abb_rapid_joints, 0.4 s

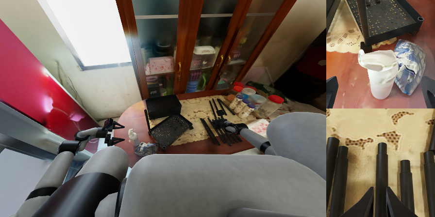R joints -2 51 -17 -84 40 17 -9, 532 -372 42, 69 13 -71, 20 -98 1, 13. L joints 43 55 42 -114 29 -7 -85, 351 317 173, 26 -83 -50, -95 -30 0, 89. Torso joints 679. Base. Camera 65 60 691, 70 1 -72, 1 -100 0
T_ROB_R: MoveAbsJ [-1.9,51.0,-16.7,-84.4,40.5,17.0,-9.2], vmax, fine, tool0;
T_ROB_R: g_MoveTo 13.1;
T_ROB_L: MoveAbsJ [42.7,54.5,42.2,-113.8,29.2,-7.1,-85.1], vmax, fine, tool0;
T_ROB_L: g_MoveTo 88.9;
Set_torso [678.5];
Set_base [0.0,0.0,0.0];

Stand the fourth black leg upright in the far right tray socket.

T_ROB_R: MoveAbsJ [-2.5,48.5,-16.3,-80.7,39.2,16.3,-10.8], vmax, fine, tool0;
T_ROB_R: g_MoveTo 13.9;
